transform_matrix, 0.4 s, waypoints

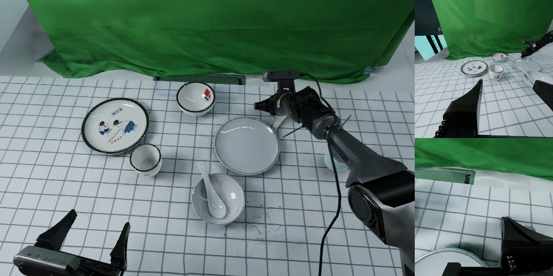R 586 -94 16, 58 9 -81, 14 -99 0, 0. L 176 273 158, 96 -13 -25, -14 -99 -5, 99. Camera 85 63 676, 49 4 -87, 8 -100 0
right matrix: 0.805 0.144 0.575 0.586 0.116 -0.990 0.085 -0.094 0.581 -0.002 -0.814 0.016; gripper: 0.000
left matrix: 0.243 -0.144 0.959 0.176 -0.080 -0.989 -0.128 0.273 0.967 -0.046 -0.251 0.158; gripper: 0.099

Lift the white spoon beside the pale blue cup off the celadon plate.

right matrix: 0.799 -0.098 0.593 0.573 -0.078 -0.995 -0.060 -0.150 0.596 0.002 -0.803 0.016
left matrix: 0.242 -0.144 0.959 0.176 -0.079 -0.989 -0.128 0.273 0.967 -0.045 -0.251 0.158
